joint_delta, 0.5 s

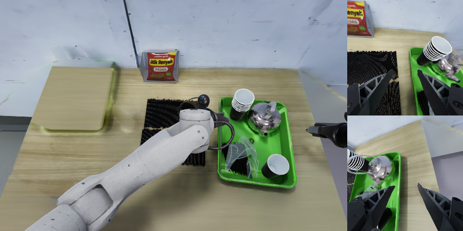R joints -51 -9 35 -66 84 46 24, 450 -528 126, 48 22 -85, -9 -95 -30, 62. L joints 55 -95 -36 -79 -79 34 64, 508 -162 129, 60 -27 -75, -16 -96 22, 62. Camera 98 -47 832, 50 1 -87, 3 -100 0

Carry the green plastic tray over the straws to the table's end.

R534515507536451529560521 L511536466415461541548520
